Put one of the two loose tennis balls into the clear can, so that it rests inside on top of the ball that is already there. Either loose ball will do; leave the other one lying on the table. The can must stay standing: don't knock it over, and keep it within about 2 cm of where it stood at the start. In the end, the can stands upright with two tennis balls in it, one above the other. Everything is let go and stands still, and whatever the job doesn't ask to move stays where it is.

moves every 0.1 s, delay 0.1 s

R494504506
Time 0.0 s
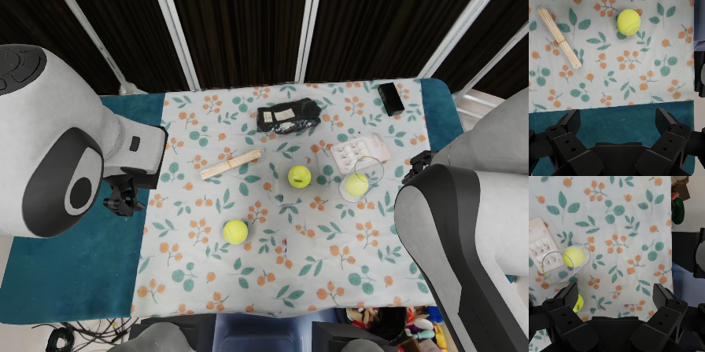C569 R565636286500600501491501400085e553552167 L440635298498600503489503401085e429552178

R488508511
R481514519
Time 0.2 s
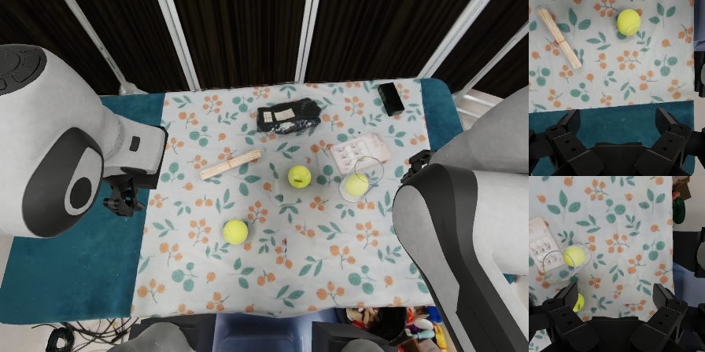C569 R564637287500600501491501400085e553552169 L440635298498600503489503401085e429552178

R478516522
R478515523
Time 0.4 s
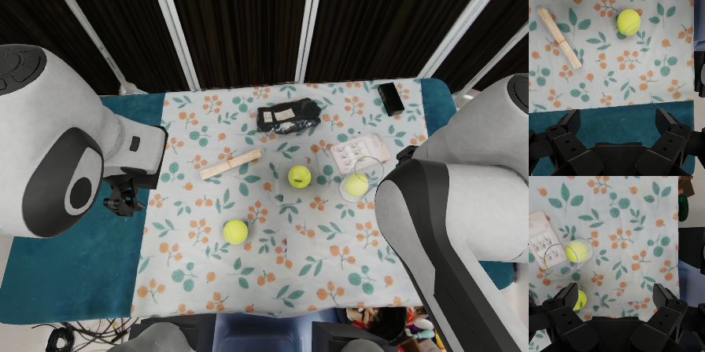C569 R560640291500600501491501400085e553550173 L440635298498600503489503401085e429552178

R478516522
R478516522
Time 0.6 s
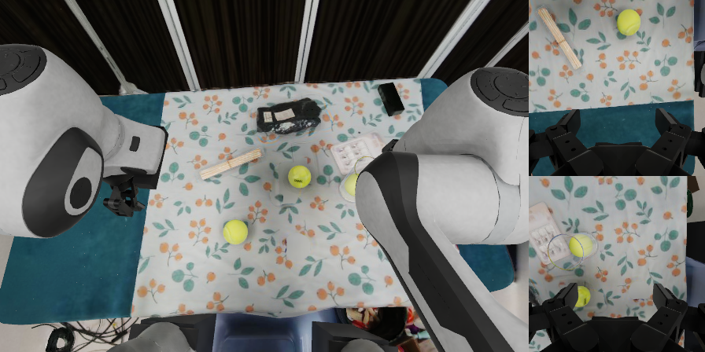C569 R556643295500600501491501400085e554548178 L440635298498600503489503401085e429552178

R478517521
R479517521
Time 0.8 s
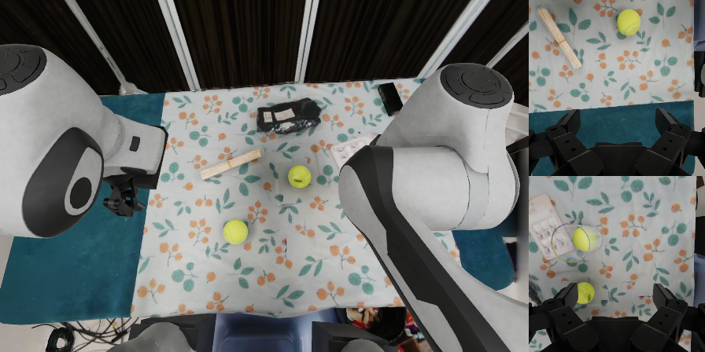C569 R551647300500600501491501400085e554546186 L440635298498600503489503401085e429552178

R479518521
R479518521
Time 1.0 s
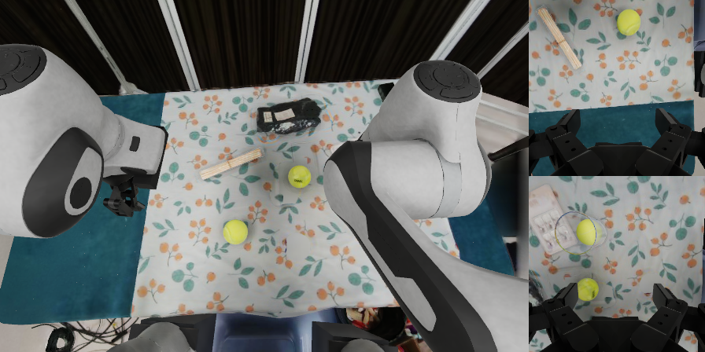C569 R546651305500600501491501400085e553545192 L440635298498600503489503401085e429552178

R479519521
R479519521
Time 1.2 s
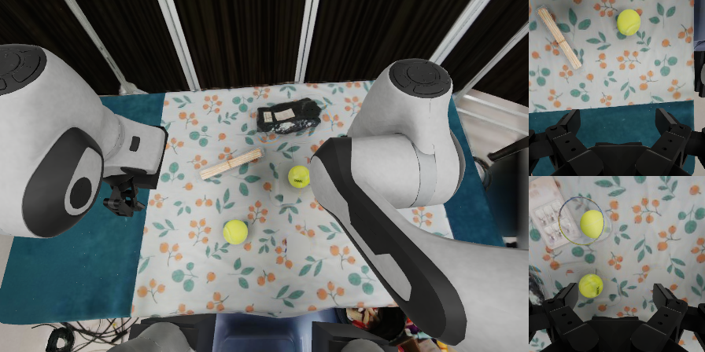C569 R542655309500600501491501400085e553545199 L440635298498600503489503401085e429552178

R480520520
R481522519
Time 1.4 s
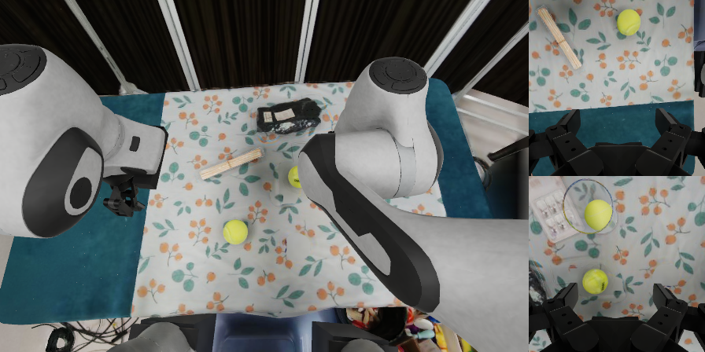C569 R537659313500600501491501400085e553545206 L440635298498600503489503401085e429552178

R482523519499500500500
R483524519
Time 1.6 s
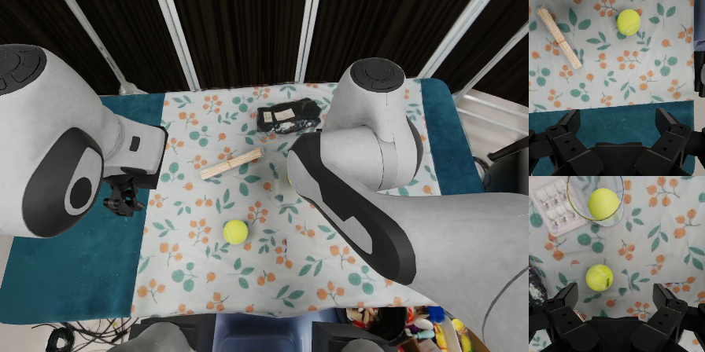C569 R533663317500600501491501400085e552545213 L440635298498600503489503401085e429552178

R484525518
R485526516
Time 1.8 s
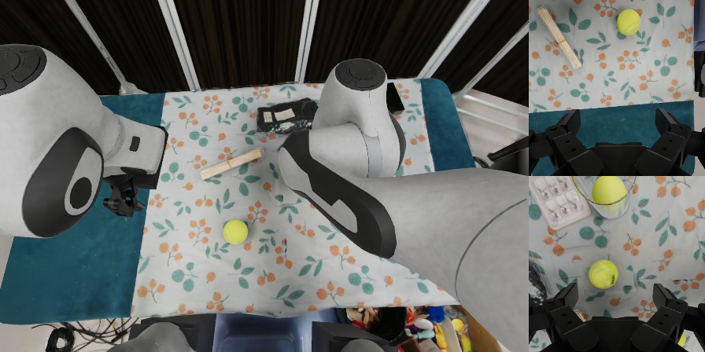C569 R530669321500600500491500400085e552547220 L440635298498600503489503401085e429552178

R487525513
R492516509
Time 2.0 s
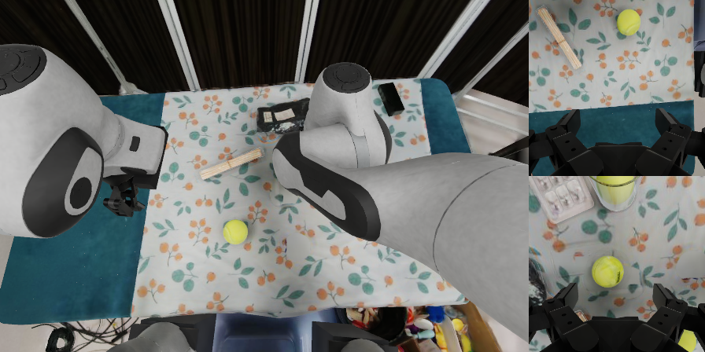C569 R527674324500600500491500400085e551548226 L440635298498600503489503401085e429552178

R496513506
R497513503
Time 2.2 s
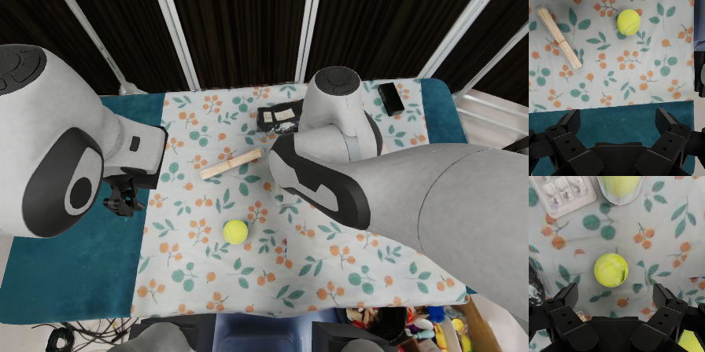C569 R526678325500600500491500400085e551550230 L440635298498600503489503401085e429552178

R496517503
R497515504
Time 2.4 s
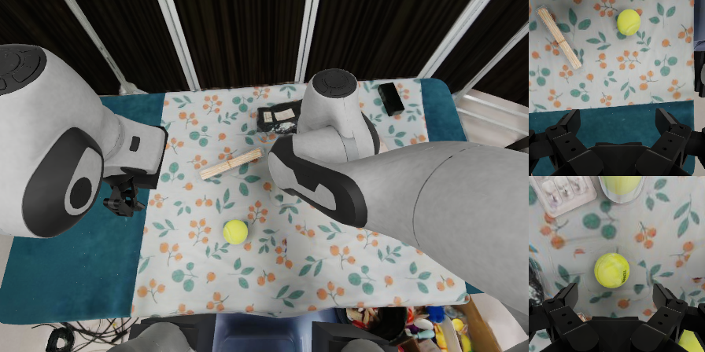C569 R525680326500600500491500400085e551550232 L440635298498600503489503401085e429552178

R499509504
R499507503
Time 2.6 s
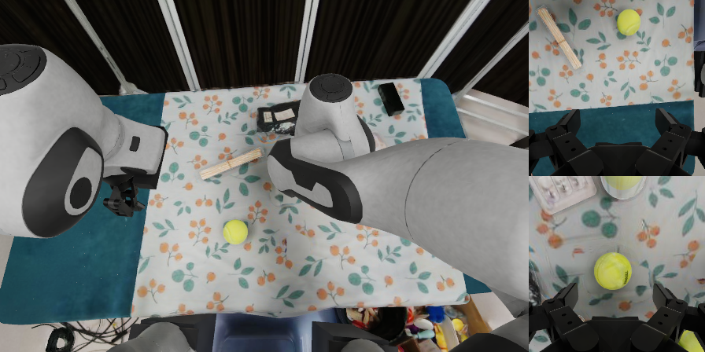C569 R524683326500600500491500400085e551551235 L440635298498600503489503401085e429552178

R499508502
R498508502
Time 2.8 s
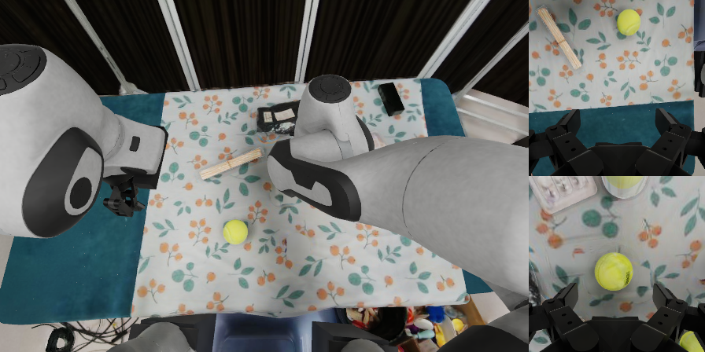C569 R524685327500600500491500400085e551552236 L440635298498600503489503401085e429552178

R499507502
R499506502
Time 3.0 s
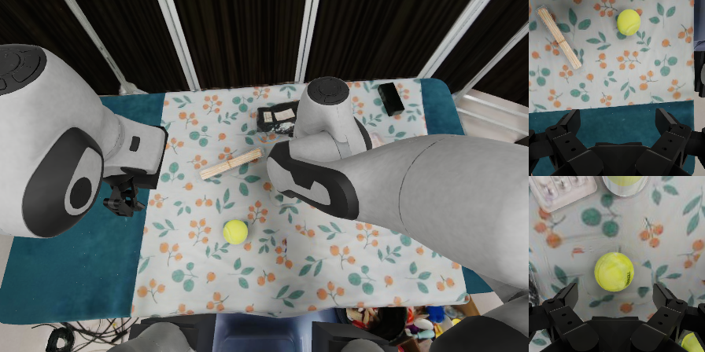C569 R524686327500600500491500400085e551552237 L440635298498600503489503401085e429552178

R500504501
R500502501
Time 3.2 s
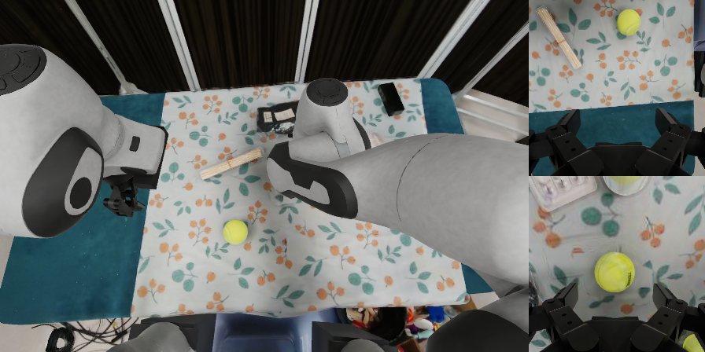C569 R524687327500600500491500400085e551553238 L440635298498600503489503401085e429552178

hold
hold
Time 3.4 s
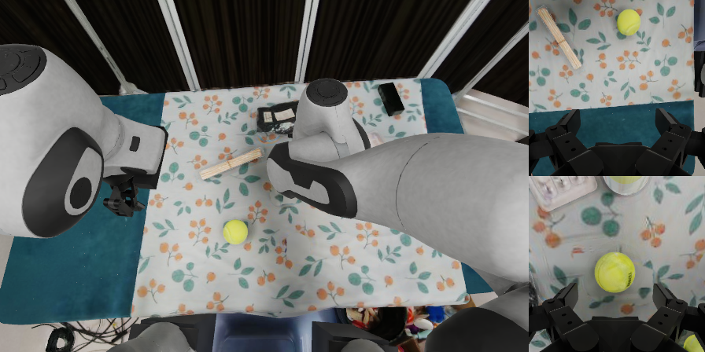C569 R524687327500600500491500400085e550553238 L440635298498600503489503401085e429552178

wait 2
R500509501
R499518501
R499523501
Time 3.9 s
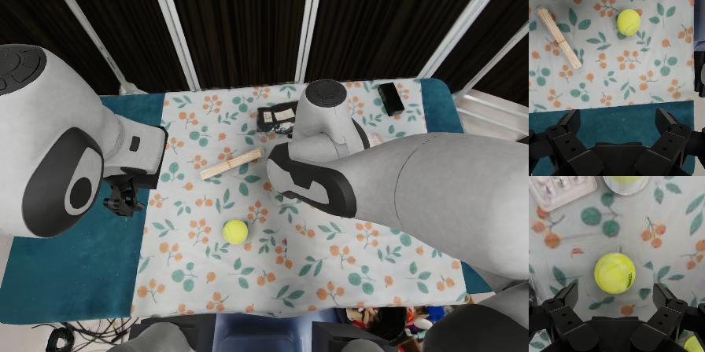C569 R524689327500600500491500400085e550554240 L440635298498600503489503401085e429552178

R499518501
R500511501
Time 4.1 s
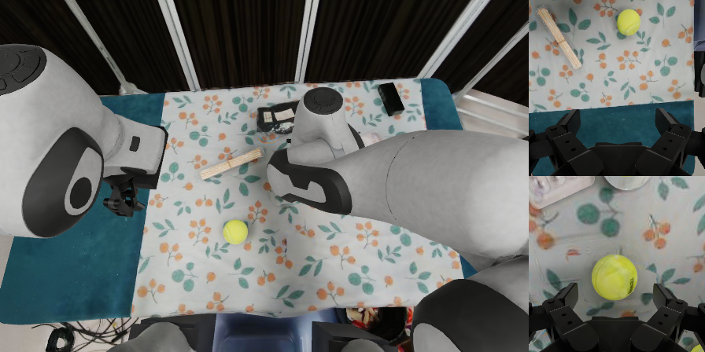C569 R523694327500600500491500400085e550555243 L440635298498600503489503401085e429552178

R500509501
R500509501
